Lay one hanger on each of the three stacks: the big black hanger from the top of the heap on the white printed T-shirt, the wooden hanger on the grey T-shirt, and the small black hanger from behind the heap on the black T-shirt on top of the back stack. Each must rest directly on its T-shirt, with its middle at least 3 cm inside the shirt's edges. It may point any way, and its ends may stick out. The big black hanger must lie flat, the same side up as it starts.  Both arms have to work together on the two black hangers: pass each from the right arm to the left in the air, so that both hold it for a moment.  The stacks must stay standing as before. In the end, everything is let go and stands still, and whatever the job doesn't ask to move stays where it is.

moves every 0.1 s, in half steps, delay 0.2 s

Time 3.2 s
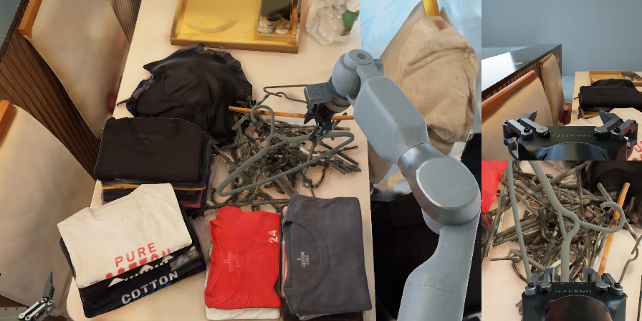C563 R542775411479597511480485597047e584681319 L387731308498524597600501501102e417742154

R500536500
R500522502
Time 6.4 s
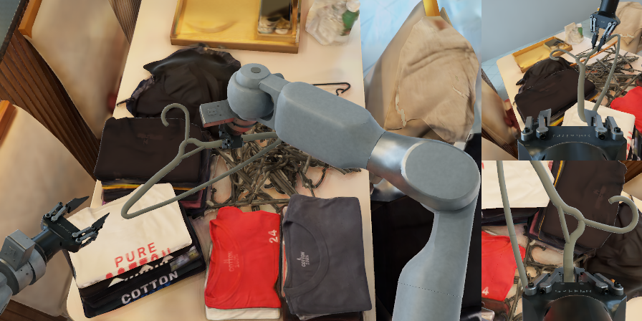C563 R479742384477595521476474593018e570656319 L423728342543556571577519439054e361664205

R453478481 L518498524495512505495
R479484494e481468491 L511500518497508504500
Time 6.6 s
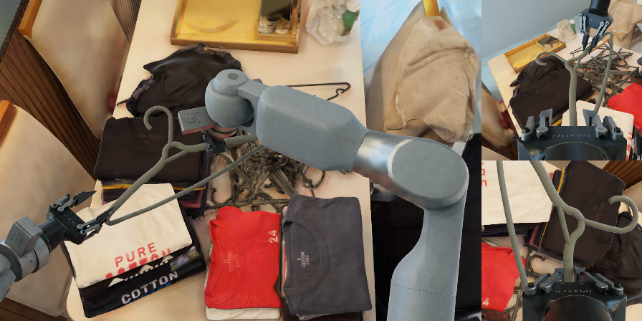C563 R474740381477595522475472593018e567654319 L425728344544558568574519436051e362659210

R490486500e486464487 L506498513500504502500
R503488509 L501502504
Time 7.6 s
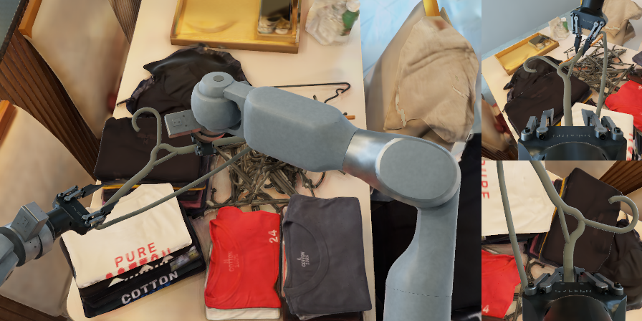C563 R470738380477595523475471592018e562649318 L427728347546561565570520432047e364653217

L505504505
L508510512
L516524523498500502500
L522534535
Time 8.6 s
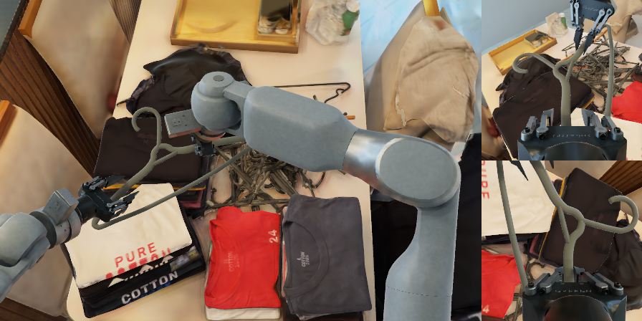C563 R469738380477595523475471592018e562649318 L435739358546562564570519431047e369650235

L499502506
hold
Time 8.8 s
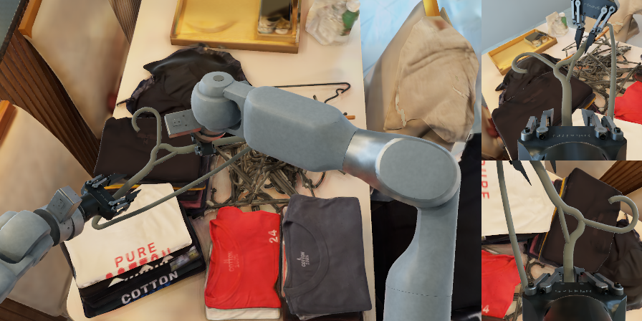C563 R469738380477595523475471592018e562649318 L436740358546562564570519431047e369650236

L500500502500500500460
L500500500498500500460
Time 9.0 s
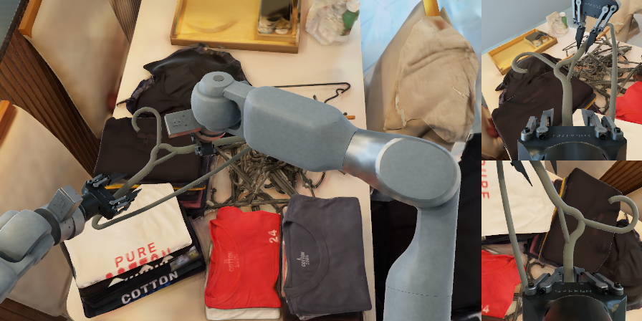C563 R469738380477595523475471592018e562649318 L436740359546562564570519431047e369650237

L500500500500500500465
L498500502500500500483
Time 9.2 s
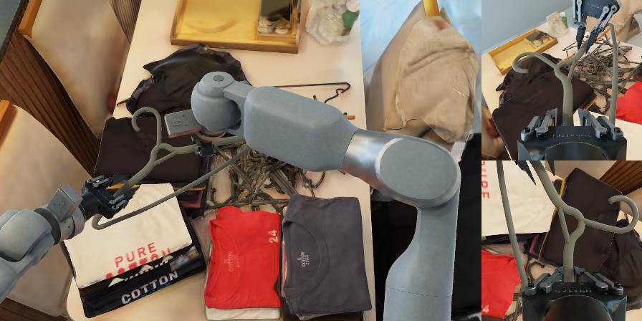C563 R469738380477595523475471592018e562649318 L436740359546562564570519431017e369650237

L498500500500500500483
L498500500500500500483
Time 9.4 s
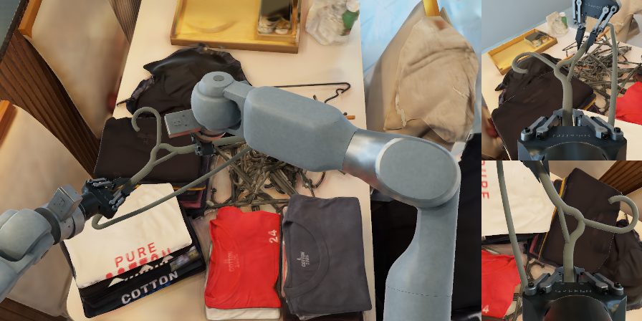C563 R469738380477595523475471592018e562649318 L436740359546562564570519431017e369650237

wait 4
R502500498500500500529
R502500498500500500529
R500500500500500500524
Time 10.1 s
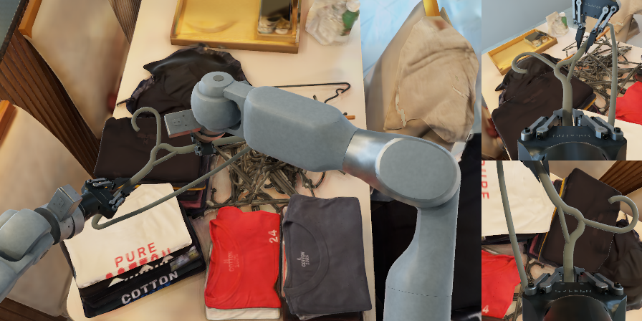C563 R469738380477595523475471592019e562649318 L436740359546562564570519431017e369650237

R500500500500500500507e497488495
R503488496e498476489
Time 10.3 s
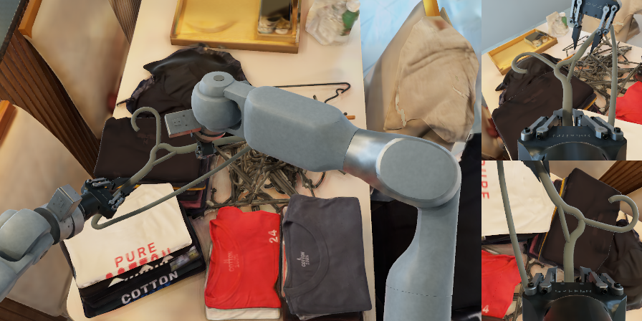C563 R469737380477595523475471592044e562648317 L436740359546562564570519431017e369650237

R507474495
R513446486 L492506490498498500490
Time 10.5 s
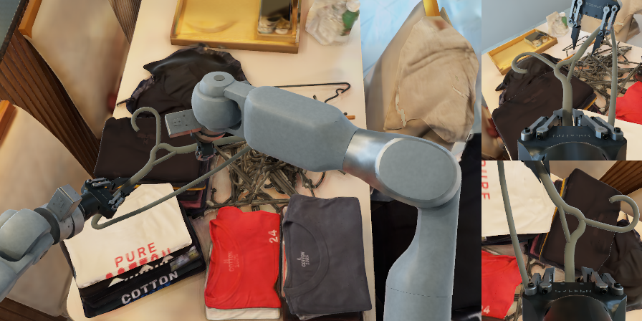C563 R470737379477595523475472593044e562647317 L436740359546562564570519431017e369650237

R518428479 L483510483498496500490
R550452507508506501500e535448466 L464520463494494499490
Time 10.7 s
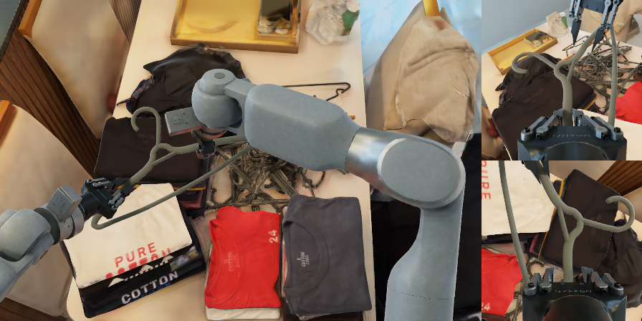C563 R471732378477595523474472592044e563643315 L435740359546562564571519432017e369650236

R576488530514510501500e549460466 L449526446492492499490
R603544549517514497500 L433536431492490499490
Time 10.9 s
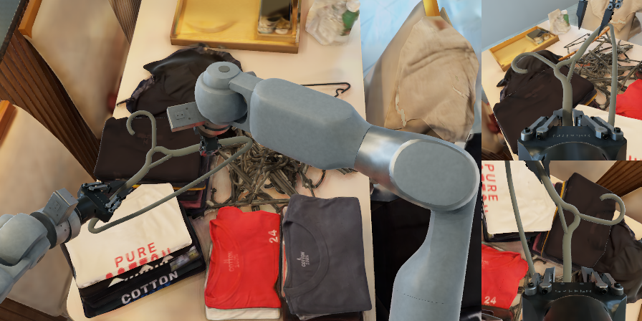C563 R474725378476594526476469592044e567639312 L431742355545563564572517433017e367652232

R596572556516516499500 L428540424490488498490
R596592554514516499500e540524501 L427542422489488496490
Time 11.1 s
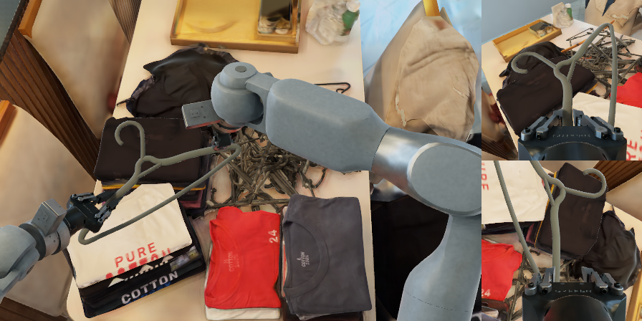C563 R482726383478592532479464591044e571638310 L425745350543564564574516435017e365654226

R594592556514514499500e530520501 L426538424491488496490
R598588556517516497500 L424538423491488496490e486602386
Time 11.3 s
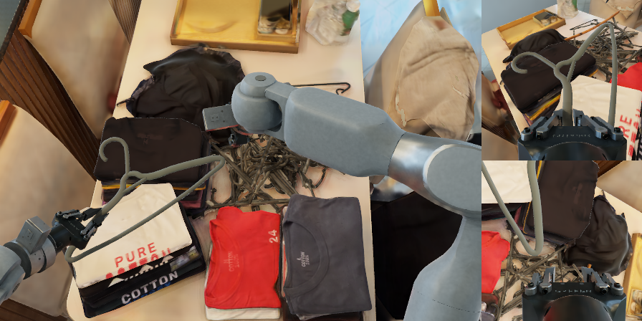C563 R493736391480589541486456589044e577641310 L415750340540567563578512438017e362660214

R595588558516516499500 L428536424491488496490e498656376
R594592554514516499500e521538510 L441538443494490497490
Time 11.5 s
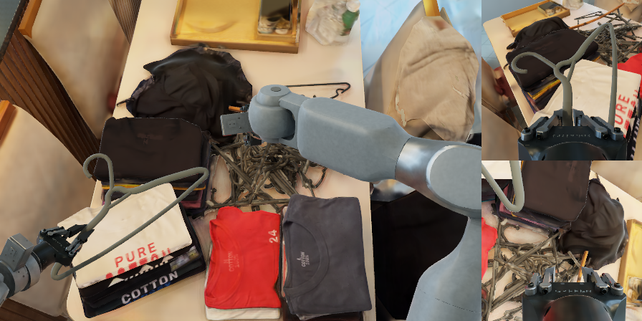C563 R503744398484586549491449586044e581644311 L406755332537569562580509441017e361672202

R596590556516516499500e512534510 L453538459497490495490
R597586558516516499495 L475536479e514562470
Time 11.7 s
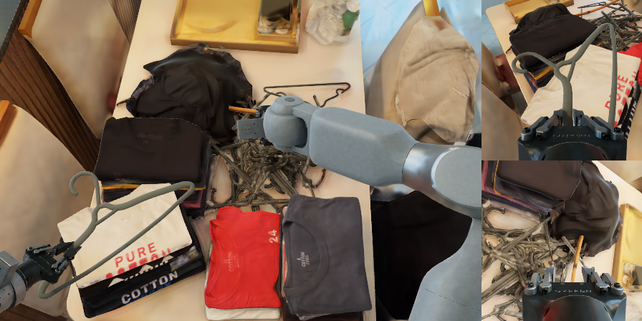C563 R512753404486582555495444583044e583648312 L400760325536571561583507444017e361684192

R599588559514518499495 L491534494e505528495
R590580555514516499500 L504520503
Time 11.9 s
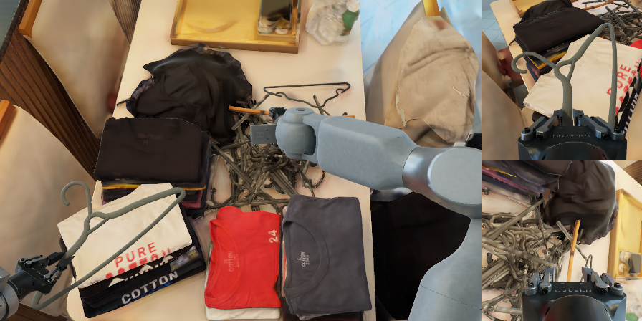C563 R521760411490578561499438579044e585653313 L396764322535571561584505446017e362690188

R579572549514514501500 L500512502
R557550535508510501500e488524512 L498504502
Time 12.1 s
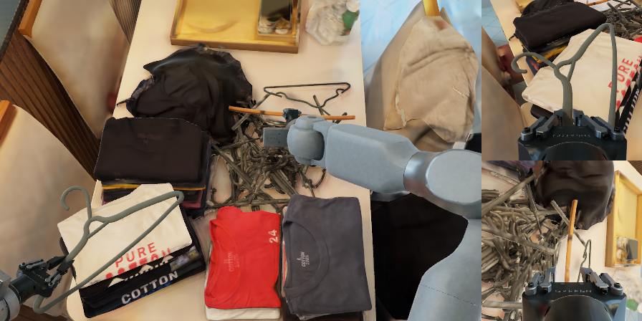C563 R530768417494575566503434575041e586659315 L397767322535571561584505446017e362692188

R539534521504506501500e480504511
R516508515 Le497490504
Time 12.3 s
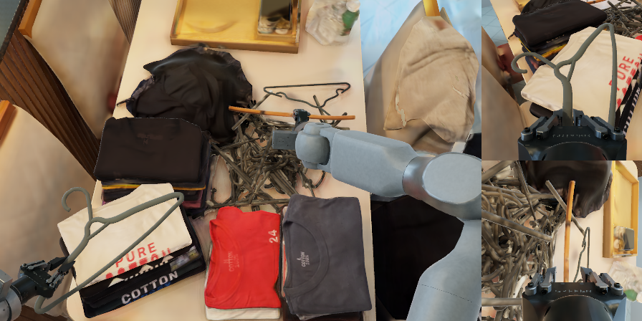C563 R537775420496573569507432573040e586663316 L397768322535571561584505446017e362691189

R507502505 L502496502e497488504
hold
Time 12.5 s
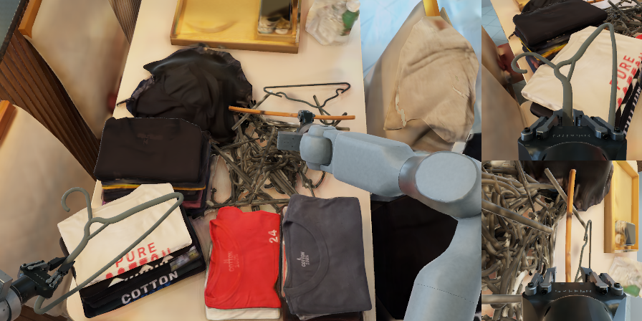C563 R539775422497571570507430571040e585663317 L397768322535571561584505446017e362691189

hold
hold
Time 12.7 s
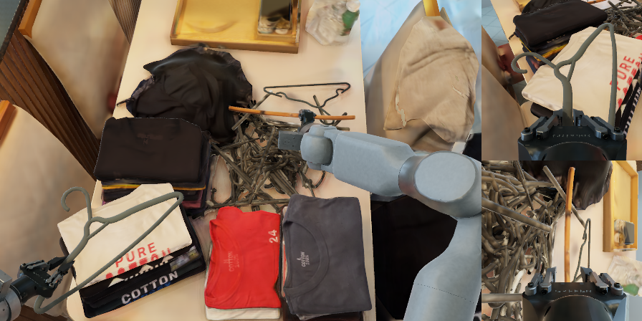C563 R539775422497571570507430571040e585663317 L396768322535571561584505446017e362690189

hold
hold
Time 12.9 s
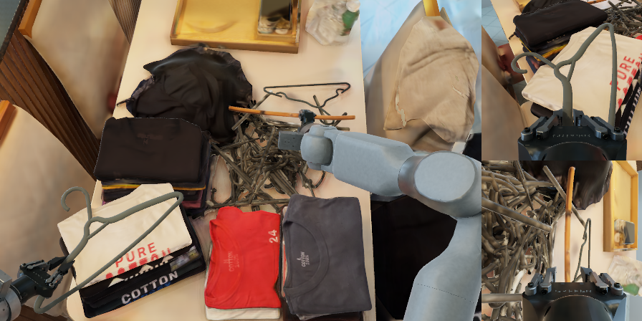C563 R539776422497571570507430571040e585663317 L396768322535571561584505446017e362690189

hold
hold
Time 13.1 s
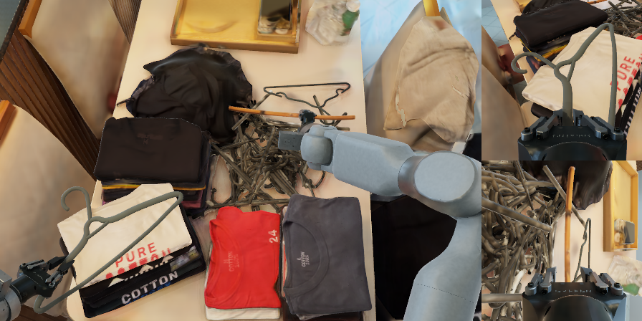C563 R539776422497571570507430571040e585663317 L396767322535571561584505446017e362690189

hold
hold
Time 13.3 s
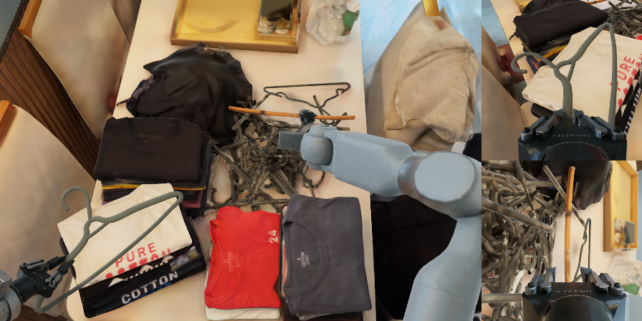C563 R539776422497571570507430571040e585663317 L396767322535571561584505446017e362690189

hold
R499506506 L500500500500500500529
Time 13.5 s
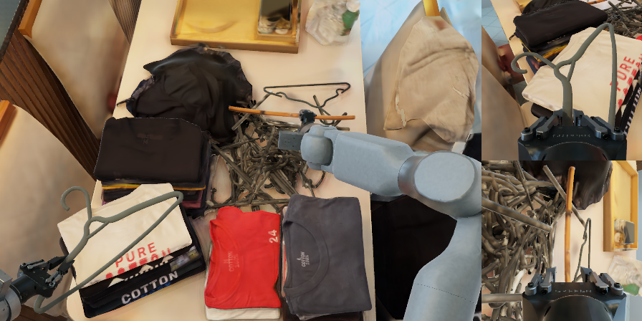C563 R539776422497571570507430571040e585663317 L396767322535571561584505446017e362690189

R500512512 L500500500500500500529
R499528526498502498500 L498500500500500502524
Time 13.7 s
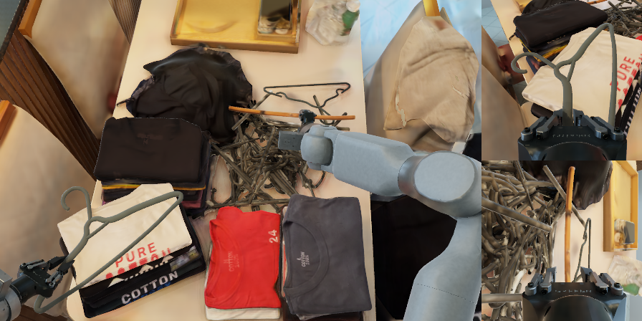C563 R539776422497571570507430571040e584663317 L396767322535571561584505446020e362690189

R497540538e451530522 L498500500500500502508
R494544546e447538525 L497492495
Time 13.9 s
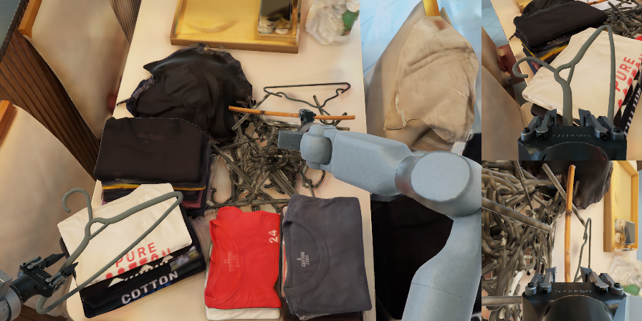C563 R539779425498572570507431572040e581665318 L397767322535571561584505446043e362690189

R503546549501502496500 L496484491
R507538540 L491456482
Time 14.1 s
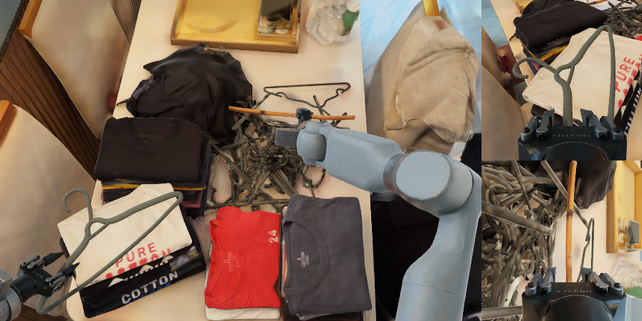C563 R537783429497572570507431572040e577669321 L396767322534571561584506446044e362691188

R503526527 L486434475
R501512516 L484420475e517526464
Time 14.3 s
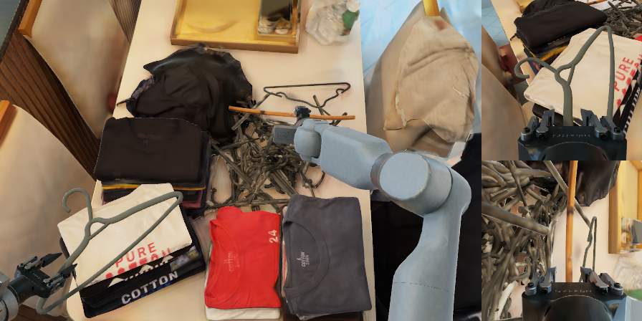C563 R538788433499572570506431572040e573673322 L395763320535572560584506446044e364696185

R500506510 L483418472e514510470
R497502506 L486442479
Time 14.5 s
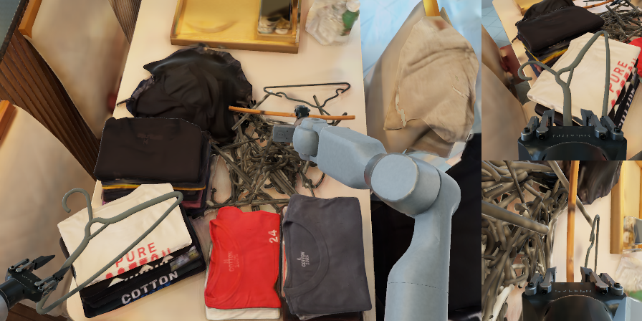C563 R539789435499572570507430571040e571676323 L394755317535571561584505446044e366699181

L490462488
R496500499500500500460 L497486491
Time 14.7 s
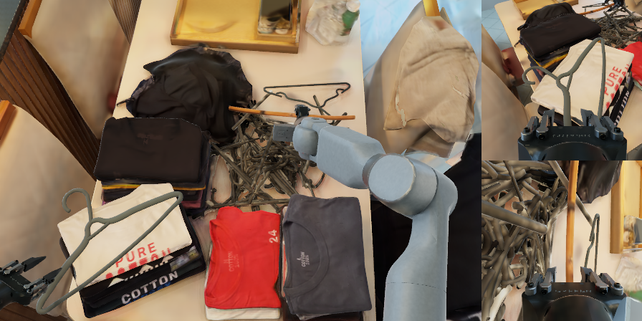C563 R539790436499572570507430571040e571676323 L392748315535571561584506446044e367700179

R496500499500500500460 L498496498
R496500499500500500472 Le496484497
